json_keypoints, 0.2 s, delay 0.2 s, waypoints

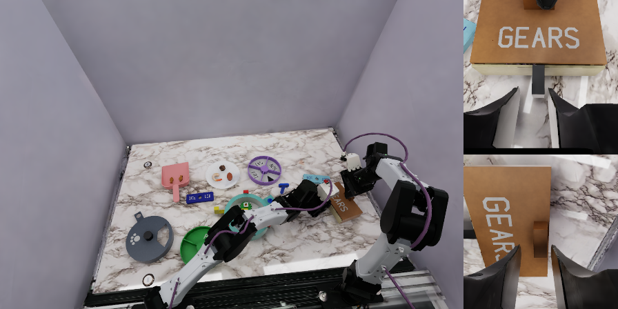R 332 -438 75, 32 8 -94, 24 -97 0, 36. L 309 -323 39, 22 -90 -38, -97 -24 0, 32. Camera -100 73 882, 65 -4 -76, -9 -100 -2
{"right": {"points": [293.6, -447.8, 188.4, 325.7, -410.6, 75.5, 339.1, -464.6, 75.2]}, "left": {"points": [282.4, -215.2, 84.3, 283.5, -329.3, 38.6, 334.5, -316.6, 38.4]}}

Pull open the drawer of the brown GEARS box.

{"right": {"points": [294.2, -451.2, 173.9, 325.9, -413.9, 60.7, 339.7, -468.4, 60.6]}, "left": {"points": [281.1, -222.4, 83.0, 282.3, -336.4, 37.4, 332.8, -323.9, 37.2]}}
